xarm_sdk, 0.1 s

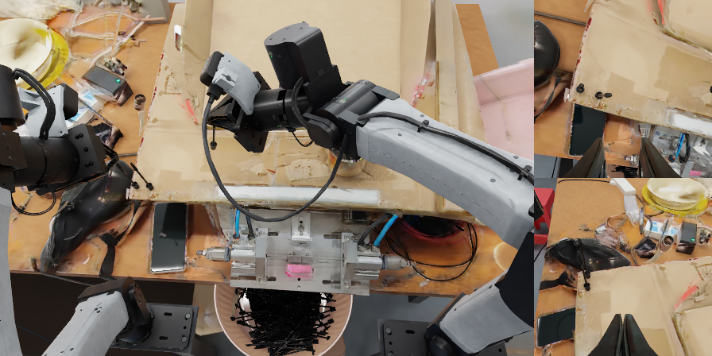R 277 127 317, 17 88 -44, 98 -16 7, 3. L 200 284 307, 54 -13 -83, 25 -92 31, 23. Camera -81 -4 778, 48 7 -87, 7 -100 -4
right.set_servo_cartesian([276.5, 127.1, 316.6, 170.7, -63.8, 89.3])
right.set_gripper_position(24)
left.set_servo_cartesian([200.0, 284.3, 307.5, 159.3, -27.6, 25.3])
left.set_gripper_position(196)

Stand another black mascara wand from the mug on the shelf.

right.set_servo_cartesian([270.9, 159.7, 304.4, 170.9, -59.8, 90.9])
right.set_gripper_position(0)
left.set_servo_cartesian([194.5, 282.1, 296.9, 155.4, -23.3, 32.3])
left.set_gripper_position(198)
